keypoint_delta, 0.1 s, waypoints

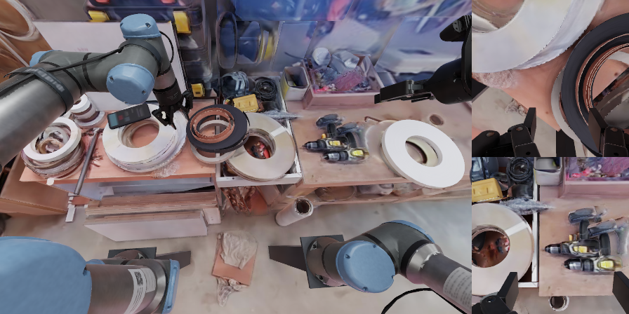R 395 342 321, -2 88 48, 100 -1 6, 88. L -180 559 396, 6 99 -8, 72 2 70, 53. Camera 808, 3 91 42, 100 -3 0

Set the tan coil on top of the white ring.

L529534528505499483521494480
